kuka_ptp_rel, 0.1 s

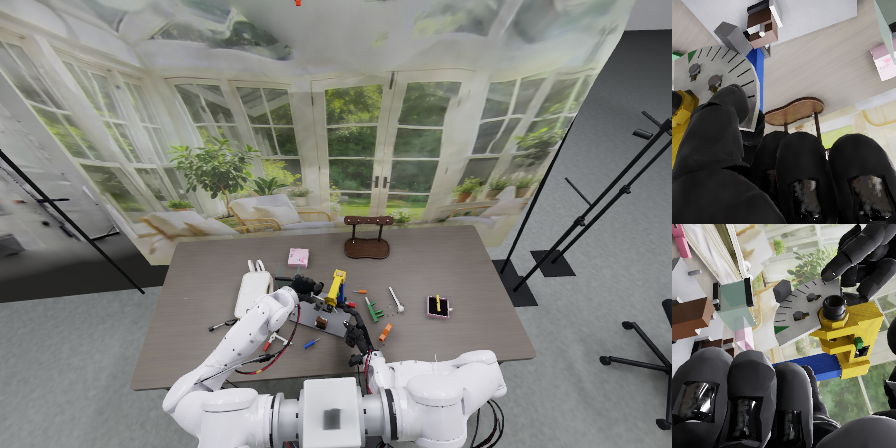R joints -58 -41 -14 -110 38 -40 -64, 339 -43 186, 44 73 52, -80 6 59, 73, tips -46 -106 209, -32 -196 207, -10 -118 108, 4 -116 106, 15 -113 97. L joints 71 -49 -56 -122 48 6 -43, 418 44 233, -14 -47 -87, 96 -28 0, 2, tips -2 151 192, 1 147 175, -8 128 111, 4 125 96, 20 119 86. Camera -103 -8 1268, 65 -3 -76, -5 -100 -1

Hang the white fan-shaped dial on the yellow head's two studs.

R: GRIP(75.0)
L: PTP_REL {A1 -0.15, A2 -0.11, A3 0.02, A4 0.20, A5 -0.02, A6 -0.11, A7 -0.03}
L: GRIP(0.0)
